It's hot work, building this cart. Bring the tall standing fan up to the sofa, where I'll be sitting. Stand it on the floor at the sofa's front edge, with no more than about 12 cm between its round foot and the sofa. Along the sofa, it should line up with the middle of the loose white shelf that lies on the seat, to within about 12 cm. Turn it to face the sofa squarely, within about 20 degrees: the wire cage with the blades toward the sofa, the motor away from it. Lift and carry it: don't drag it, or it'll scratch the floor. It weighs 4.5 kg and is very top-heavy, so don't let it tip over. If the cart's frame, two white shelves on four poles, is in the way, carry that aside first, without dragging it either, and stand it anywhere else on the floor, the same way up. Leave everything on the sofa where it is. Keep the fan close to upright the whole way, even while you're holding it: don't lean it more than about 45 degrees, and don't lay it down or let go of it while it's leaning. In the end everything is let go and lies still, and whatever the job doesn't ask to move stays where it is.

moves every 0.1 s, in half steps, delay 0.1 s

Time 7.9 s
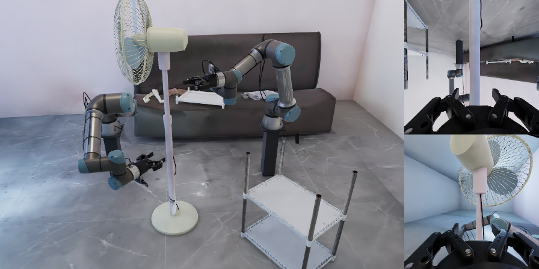C530 R468651656409500458458500591088 L432746635562500578422500562087

R451498509
R455500507
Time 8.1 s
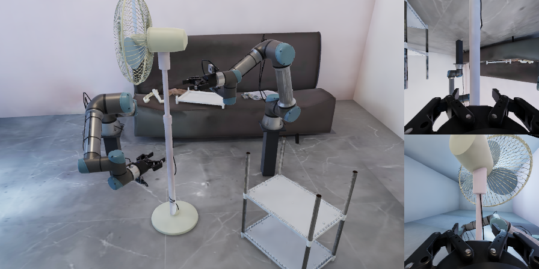C530 R466650656409500458458500591088 L432745635562500578422500562087

R468500505
R480502504
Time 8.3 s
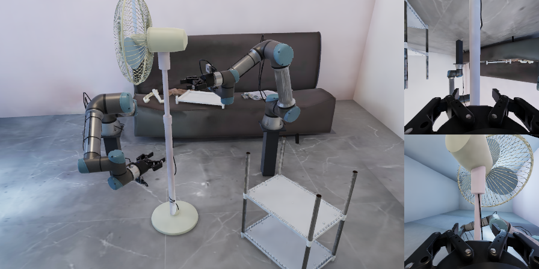C530 R463650657409500458458500591088 L432745635562500578422500562087

R490502502
R493502502
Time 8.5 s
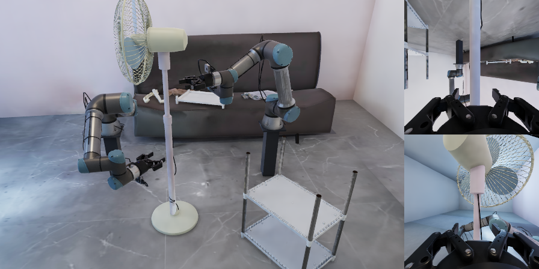C530 R462650657409500458458500591088 L432745635562500578422500562087

R494502500
R497502500
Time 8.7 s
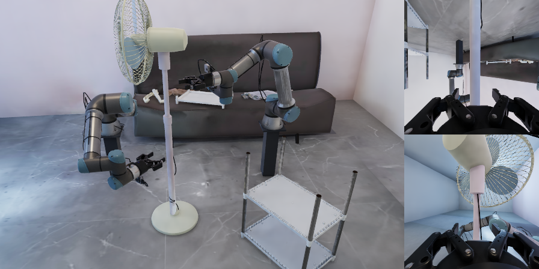C530 R462650657409500458458500591088 L432745635562500578422500562087

hold
hold
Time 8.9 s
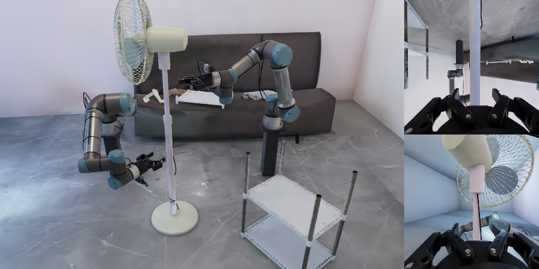C530 R462650657409500458458500591088 L432745635562500578422500562087

hold
R487500493500500500480 L507502510
R476500488500500500480 L515500519
